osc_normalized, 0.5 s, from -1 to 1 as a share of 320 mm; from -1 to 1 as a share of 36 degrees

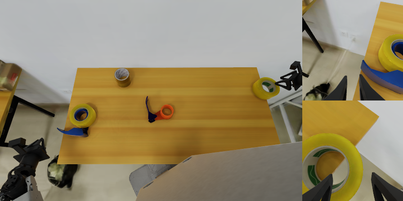R 188 -838 89, 55 10 -83, 17 -99 -1, 53. L 504 421 162, 81 -17 -56, -21 -98 0, 17. Base. Head -29 68. Camera 184 24 852, 33 -18 -93, -50 -87 0

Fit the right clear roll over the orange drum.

[0.004, -0.004, -0.001, -0.021, 0.013, 0.013, -0.21, 0.000, 0.000, 0.000, 0.000, 0.000, 0.000, 0.62, 0.000, 0.000, 0.000, 0.000, 0.000]
